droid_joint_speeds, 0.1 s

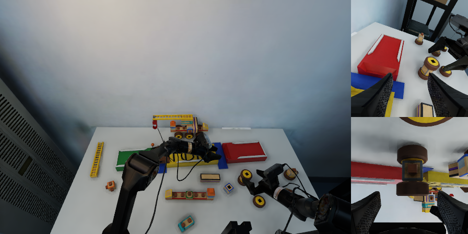R joints -30 85 -9 -68 -52 19, 270 -257 85, 76 42 -50, -48 88 0, 81. L joints -27 126 -84 87 -58 -74, 368 -104 131, 2 -94 -33, -95 -12 28, 52. Camera -112 80 872, 70 2 -72, 1 -100 -1

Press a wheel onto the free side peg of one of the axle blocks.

[0.22, 0.19, -0.03, 0.35, -0.03, -0.22, 0.18, 0.00, 0.00, 0.00, 0.00, 0.00, 0.00, 0.46]
